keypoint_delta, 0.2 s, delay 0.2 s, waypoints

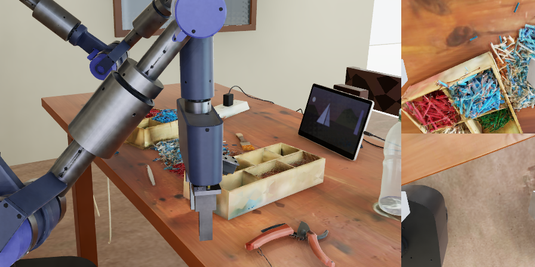R 2 342 659, 3 100 1, 15 1 -99, 90. L -17 307 1443, -2 100 -2, 37 -1 -93, 90. Camera 452, 0 30 95, 100 -1 0

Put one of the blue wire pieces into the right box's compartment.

R500500502 L544464446511501507497499501
